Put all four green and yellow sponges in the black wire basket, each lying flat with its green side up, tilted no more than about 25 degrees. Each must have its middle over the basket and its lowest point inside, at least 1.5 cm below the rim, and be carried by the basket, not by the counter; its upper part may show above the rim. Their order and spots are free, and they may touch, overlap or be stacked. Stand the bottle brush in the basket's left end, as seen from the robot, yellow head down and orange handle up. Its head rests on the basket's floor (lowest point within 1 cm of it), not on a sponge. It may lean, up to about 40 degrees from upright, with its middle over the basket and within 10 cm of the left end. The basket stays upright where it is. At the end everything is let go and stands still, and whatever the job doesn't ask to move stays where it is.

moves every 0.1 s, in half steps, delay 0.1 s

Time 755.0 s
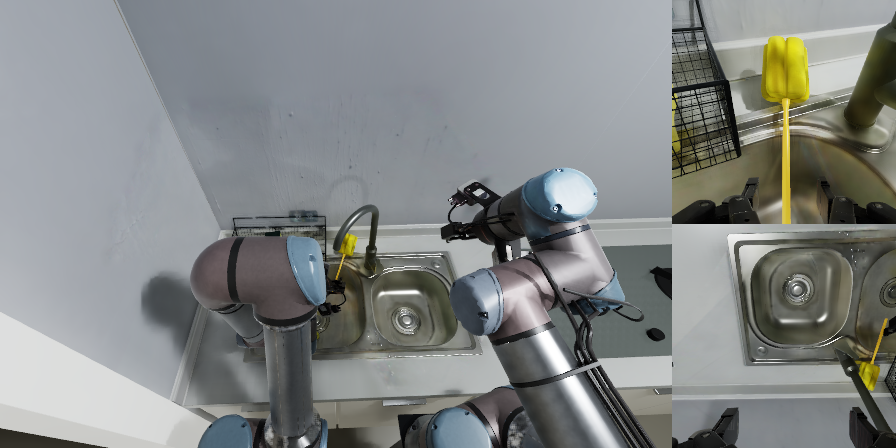C548 R577638361500588548400499500087 L497738395529570566592497462050

L521552550
L512534532503500499460
L507522522503500499460
L504512514503500499460
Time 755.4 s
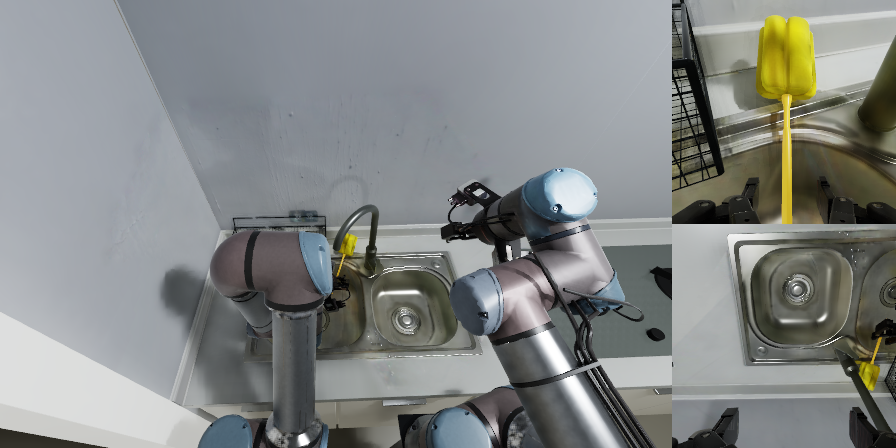C548 R577638361500588548400499500087 L500745402529570566593497462050

L502506507
L501504504500500500460
L501502503500498500475
L499500502500498500490
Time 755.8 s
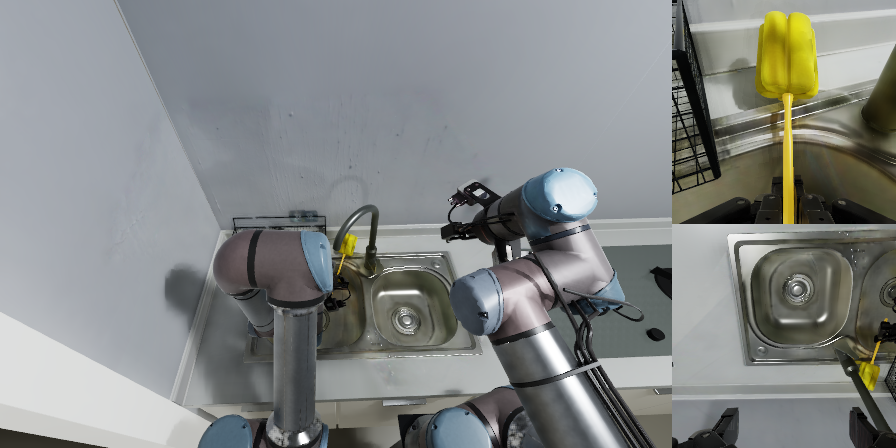C548 R577638361500588548400499500087 L501746403529569566593497462010

L500500500500498500490
L502442494503494486494
L504384489507490473495
L501350484513480443495
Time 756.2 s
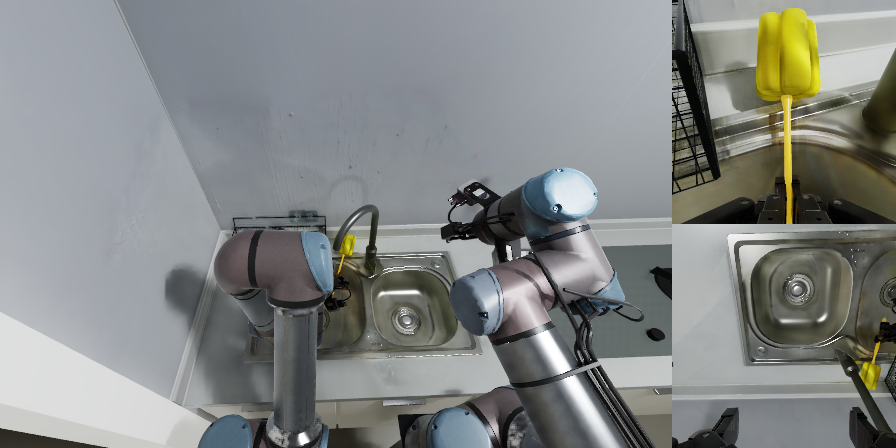C548 R577638361500588548400499500087 L501745403529569567593496463006

L496336480519470420495
L487346483522464406495
L479358487522460400495
L467366491520458399495
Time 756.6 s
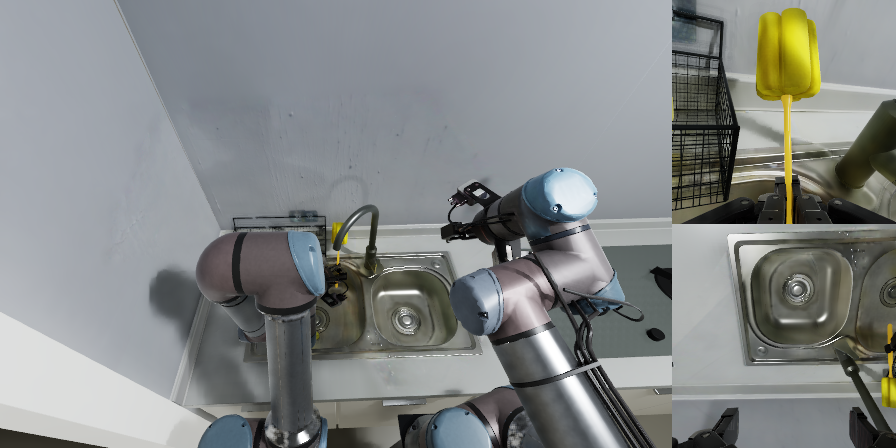C548 R577638361500588548400499500087 L501729402538557573593476471006

L458372494518458398495
L443372500517456400495
L433372505517454400495
L420372513517452402495
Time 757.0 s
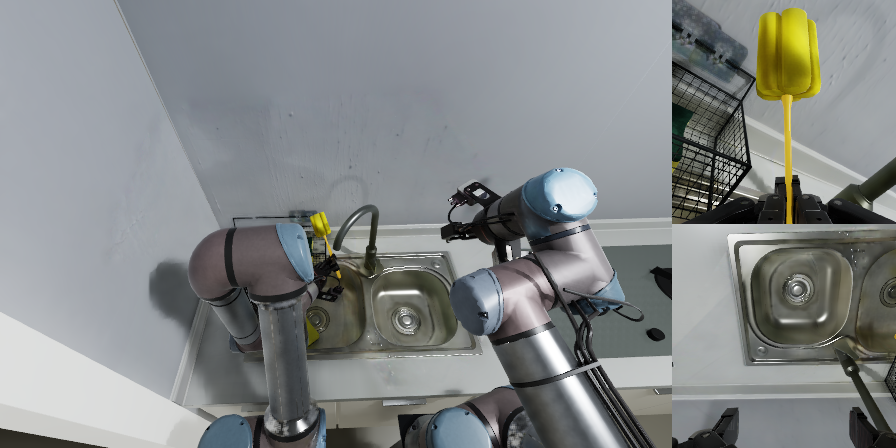C548 R577638361500588548400499500087 L496711401542530586576437485006

L408372517515452401495
L394374525514450403495
L383374532514448403495
L373376539514446403495
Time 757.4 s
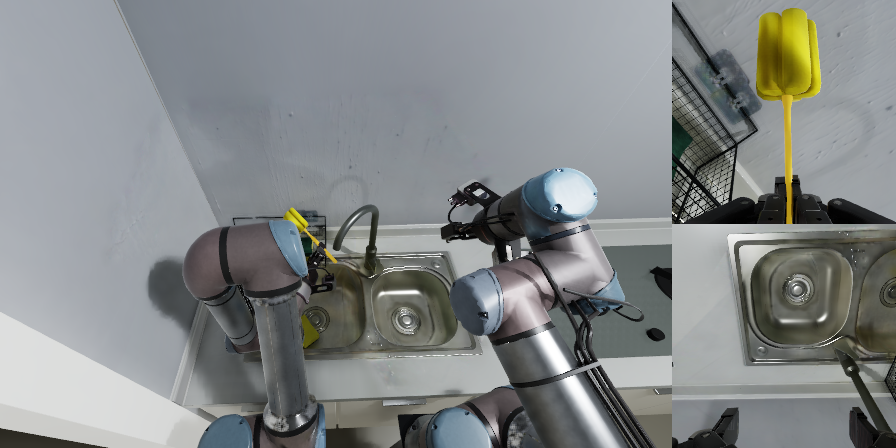C548 R577638361500588548400499500087 L486696403531510595547412494006

L364380544514446403495
L357386548513444405495
L349390552513442405495
L345398557513442407495
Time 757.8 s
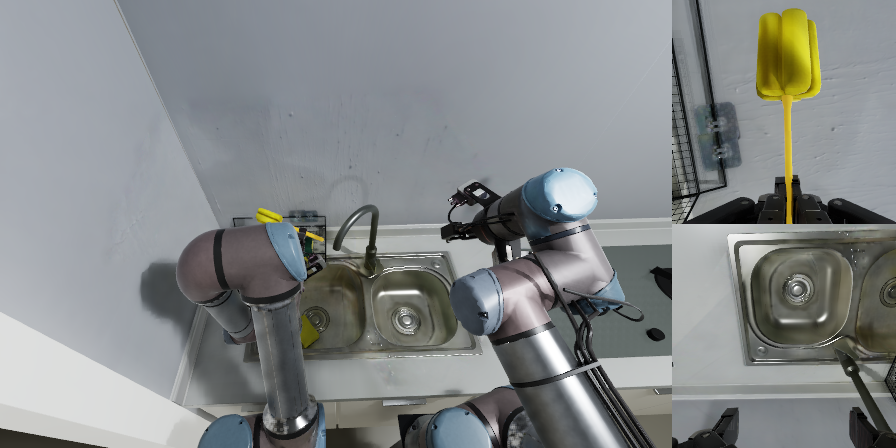C548 R577638361500588548400499500087 L470682409509496600510401496006

L343404558515440408495
L342414560514438410495
L341422562514438410495
L346432561516436410495
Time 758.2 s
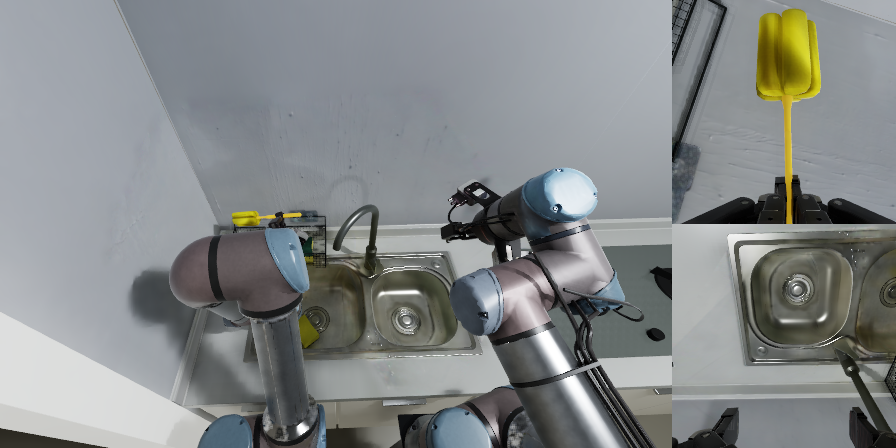C548 R577638361500588548400499500087 L451671416481493598473404488006

L350440561515436412495
L357450559517434413495
L362460556518434415495
L372470551520432416495
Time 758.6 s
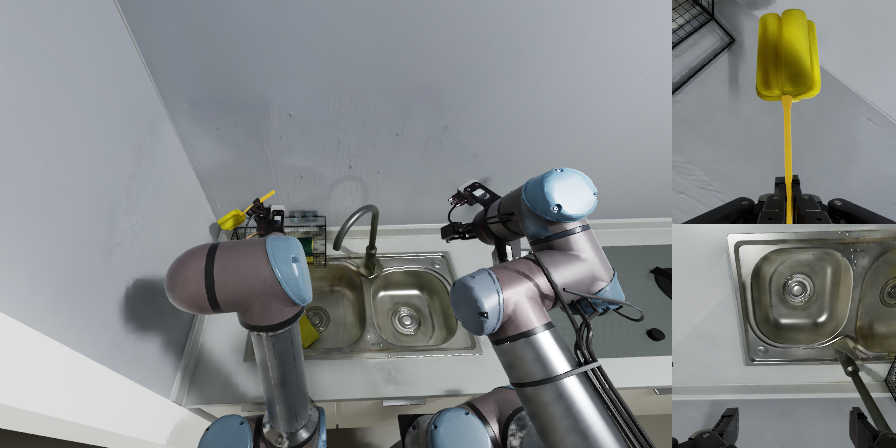C548 R577638361500588548400499500087 L433664424455500589445421472006

L382480548520432416495
L395490542522430417495
L407500536523430419495
L420510530527430422495
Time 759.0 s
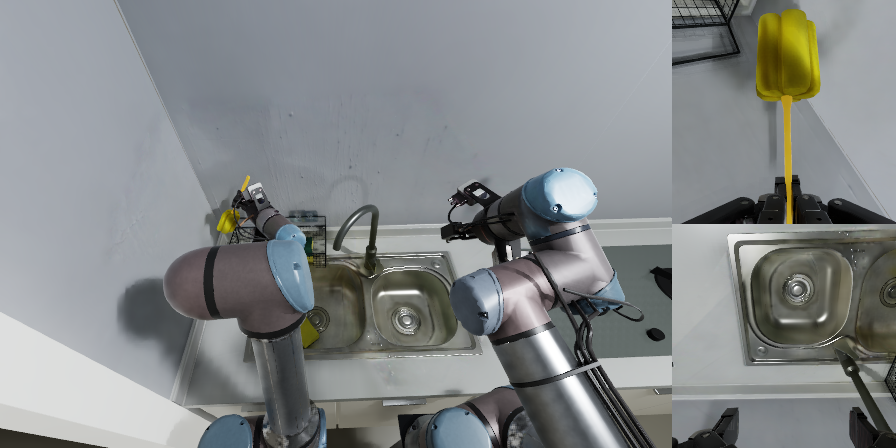C548 R577638361500588548400499500087 L418663431434514573432447449006

L432520525528432425495
L447530518526440437495
L460536512523450446495
L475544506517462462495
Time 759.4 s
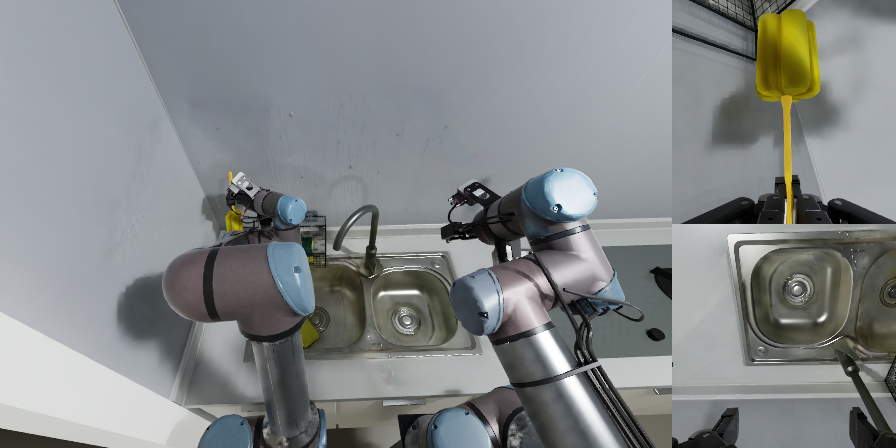C548 R577638361500588548400499500087 L409665434423530556437475426006

L485548501511474474495
L489538501507484486495
L494530500503492492495
L496516499501496496495
